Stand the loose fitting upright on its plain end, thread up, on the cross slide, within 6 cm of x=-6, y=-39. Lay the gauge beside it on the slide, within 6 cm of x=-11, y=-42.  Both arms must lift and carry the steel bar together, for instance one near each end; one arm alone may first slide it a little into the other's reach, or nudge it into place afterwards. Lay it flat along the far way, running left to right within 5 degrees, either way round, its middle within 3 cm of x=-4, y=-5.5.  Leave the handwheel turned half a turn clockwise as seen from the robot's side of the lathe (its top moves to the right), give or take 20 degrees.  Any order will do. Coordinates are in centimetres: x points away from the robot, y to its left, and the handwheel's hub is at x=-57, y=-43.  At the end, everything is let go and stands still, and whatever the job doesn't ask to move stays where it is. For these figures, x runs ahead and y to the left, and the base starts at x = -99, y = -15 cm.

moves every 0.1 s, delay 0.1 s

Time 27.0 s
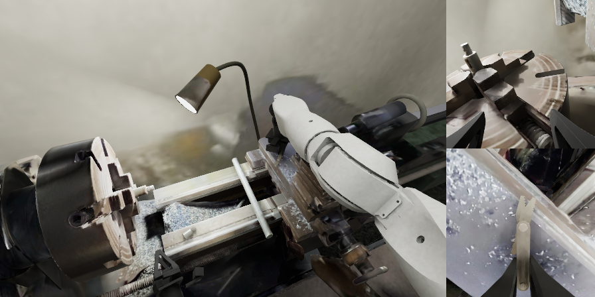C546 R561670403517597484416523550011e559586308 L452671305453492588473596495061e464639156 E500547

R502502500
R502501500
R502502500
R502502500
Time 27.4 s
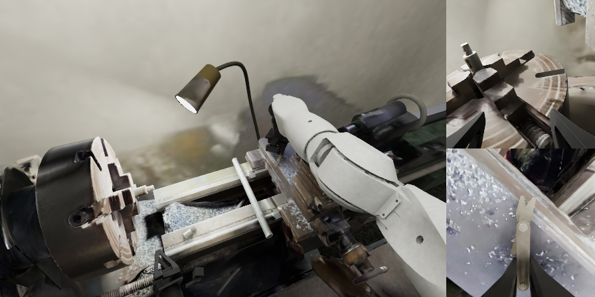C546 R561670403517597484416523549011e559586308 L452671305453492588473596495061e464639156 E500547

R501502500
R502502500
R502502500500501500522
R502502500500501500522
R501501499499501500517
hold
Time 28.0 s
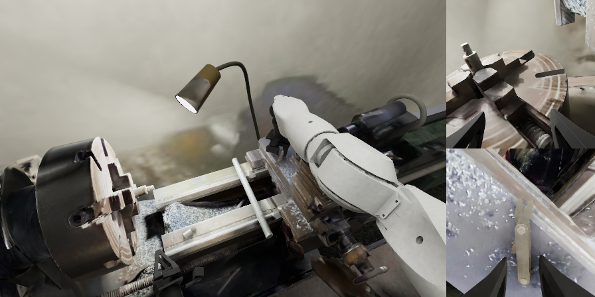C546 R562671403517597484416523550030e559587308 L452671305453492588473596495061e464639156 E500547

R500497502
R500497502
R500498502 Le501499501
R498486506502498501500 Le501497501
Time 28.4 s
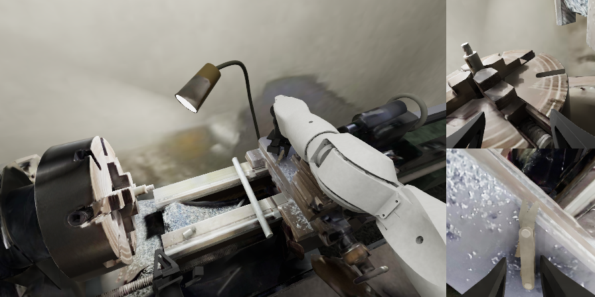C546 R564672402517597483417524550031e561587307 L453671304452492587473596495061e466639155 E500547

R496475509502496502500
R490457514504493503500
R487445516506492504500e560501500
R472449493504497508517e578517491
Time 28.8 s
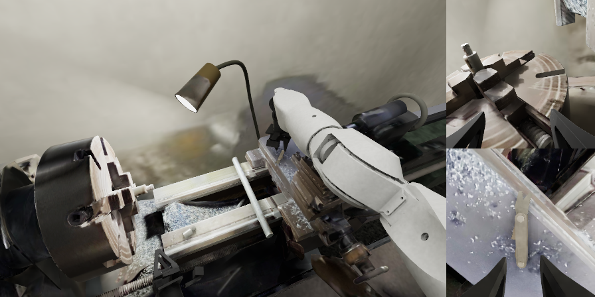C546 R560663405516598485413521546031e564586308 L453671304453491588473596495061e466639155 E500547

R467458467500504510517e580524484
R452468446498507513509e574528478
R438474433496507516500e566529475
R426479425495506518500e554528475
